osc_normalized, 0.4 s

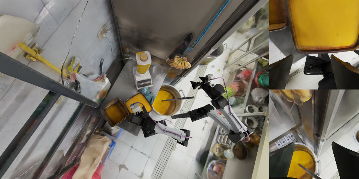R 273 -194 213, 96 12 -25, 12 -99 0, 83. L 132 341 176, 48 7 -87, 22 -97 5, 82. Camera 98 386 1156, 25 -7 -96, -30 -95 -1

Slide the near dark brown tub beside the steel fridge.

[0.000, 0.000, 0.000, 0.000, 0.000, 0.000, -0.93, -0.043, -0.142, -0.012, -0.002, 0.056, -0.006, -1.00]
